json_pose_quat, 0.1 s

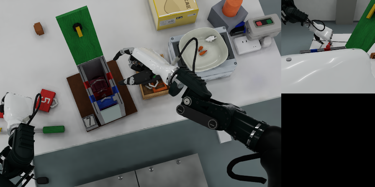R 502 -41 201, 3 98 -17, 100 -3 0, 63, tips -27 113 162, -28 192 176, -33 125 126, -53 131 115, -72 137 105. L 498 280 48, 10 23 -97, 94 -33 2, 46, tips 29 112 194, 30 192 204, 39 130 153, 60 135 147, 81 139 140. Camera 155 -14 1118, 28 -7 -96, -25 -97 0
{"right": {"position": [0.502, -0.041, 0.201], "rotation": [0.447, -0.549, -0.534, -0.462], "gripper": 0.063, "thumb": [-0.027, 0.113, 0.162], "index": [-0.028, 0.192, 0.176], "middle": [-0.033, 0.125, 0.126], "ring": [-0.053, 0.131, 0.115], "little": [-0.072, 0.137, 0.105]}, "left": {"position": [0.498, 0.280, 0.048], "rotation": [0.065, -0.809, -0.573, -0.110], "gripper": 0.046, "thumb": [0.029, 0.112, 0.194], "index": [0.030, 0.192, 0.204], "middle": [0.039, 0.130, 0.153], "ring": [0.060, 0.135, 0.147], "little": [0.081, 0.139, 0.140]}}

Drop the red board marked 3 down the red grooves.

{"right": {"rotation": [0.447, -0.550, -0.534, -0.462], "gripper": 0.068}, "left": {"position": [0.511, 0.300, 0.043], "rotation": [0.098, -0.810, -0.561, -0.141], "gripper": 0.053}}
